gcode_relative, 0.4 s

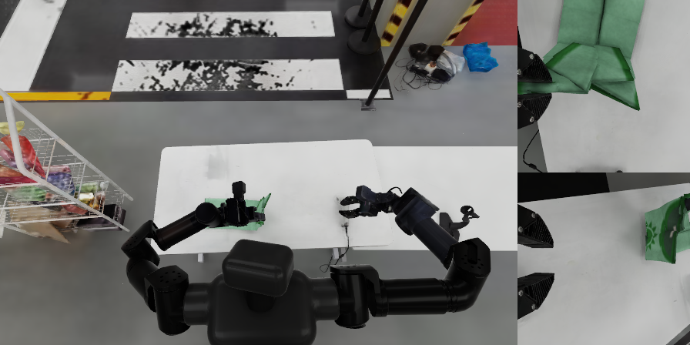R 351 -371 223, 17 55 -82, 96 -29 1, 29. L 326 -7 199, 10 -43 -90, 1 -90 43, 12. Camera 7 -4 1405, 41 0 -91, -4 -100 -1

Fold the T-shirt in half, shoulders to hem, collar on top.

T1 G91 G1 X0.0 Y0.0 Z0.0 A0.0 B0.0 C0.0 S29.6
T2 G91 G1 X2.0 Y39.7 Z14.5 A-2.1 B0.8 C-1.1 S0.0
